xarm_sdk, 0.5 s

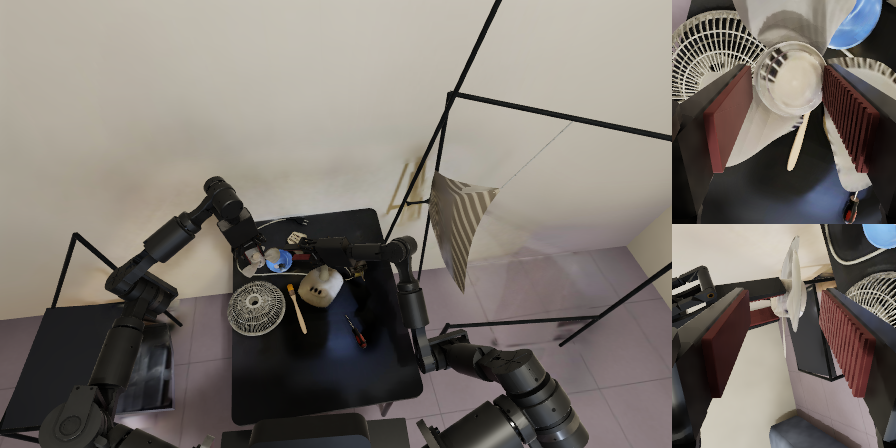R 553 68 272, 36 81 -46, -21 -41 -89, 43. L 578 198 225, 6 -9 -99, 51 -85 11, 43. Camera -98 -31 1234, 62 -4 -79, -7 -100 0
right.set_servo_cartesian([552.8, 67.8, 271.7, -117.5, 1.0, -24.7])
right.set_gripper_position(425)
left.set_servo_cartesian([578.1, 197.7, 225.2, 173.7, -0.4, 30.7])
left.set_gripper_position(428)

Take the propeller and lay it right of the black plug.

right.set_gripper_position(445)
left.set_servo_cartesian([585.0, 189.8, 236.6, 172.9, 0.6, 32.4])
left.set_gripper_position(368)
